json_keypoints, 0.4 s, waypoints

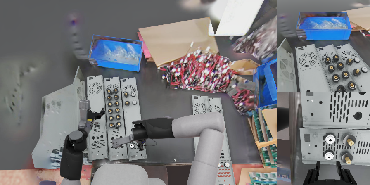R 280 -31 65, -1 0 -100, 99 13 -1, 36. L 460 216 157, 79 -13 -60, -15 -99 1, 70. Camera 71 -45 1245, 41 2 -91, -1 -100 -2
{"right": {"points": [281.9, -31.2, 185.3, 252.3, -35.0, 65.7, 308.3, -27.8, 64.9]}, "left": {"points": [365.6, 231.0, 228.5, 453.6, 170.9, 157.2, 467.4, 260.3, 156.3]}}

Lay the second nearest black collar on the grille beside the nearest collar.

{"right": {"points": [286.4, -44.9, 215.5, 258.6, -48.2, 95.6, 313.6, -41.5, 95.5]}}
